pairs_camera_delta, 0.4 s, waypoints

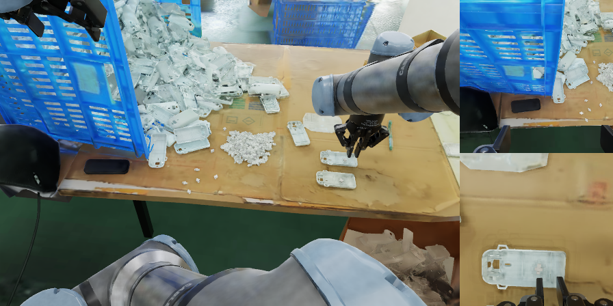R 324 -2 934, -1 70 72, 100 4 -3, 17. L -250 -186 557, 2 25 97, 99 11 -5, 88. Camera 714, 1 -69 -72

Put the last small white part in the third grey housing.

R: position x=-16 y=-13 z=-17 rotation rx=+0.0 ry=-2.2 rz=-2.3 grip=+1
